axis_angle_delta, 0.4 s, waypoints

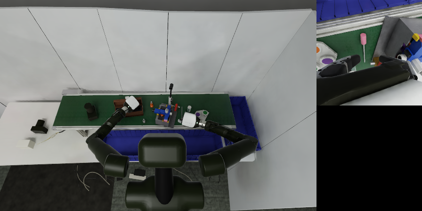R 383 -158 120, 49 17 -85, 8 97 24, 35, tips -6 120 172, -8 174 178, -15 118 112, -34 121 109, -54 124 107. L 523 240 69, 28 25 -93, 67 -74 0, 11, tips 5 135 164, 7 168 168, 20 125 109, 38 127 108, 58 129 106. Camera -161 9 1270, 51 2 -86, -1 -100 -2

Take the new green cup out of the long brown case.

right position: 0.0 0.0 0.0; rotation: 0.37 -0.92 0.09 0.3; gripper: 4.0; thumb: 0.0 0.0 0.0; index: 0.0 -0.1 0.0; little: 0.0 0.0 0.0
left position: 0.0 0.0 4.0; rotation: 0.07 -0.95 0.31 0.7; gripper: 0.0; thumb: 0.0 0.0 0.0
